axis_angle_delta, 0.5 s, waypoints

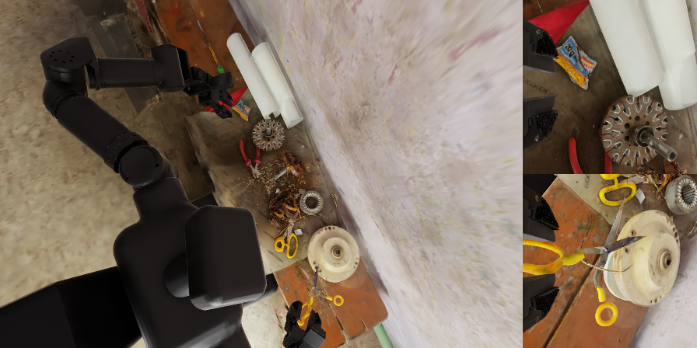R 188 -296 111, 48 29 -83, 54 -84 2, 38. L 249 493 105, 39 -21 -90, -43 -90 3, 28. Camera 164 18 1130, 8 17 -98, 90 -43 0

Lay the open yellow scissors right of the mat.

right position: 3.2 -12.1 -4.8; rotation: -0.87 -0.43 -0.24 1.6; gripper: 0.0
left position: -0.9 -8.2 -1.2; rotation: -0.03 0.04 -1.00 37.3; gripper: 2.8
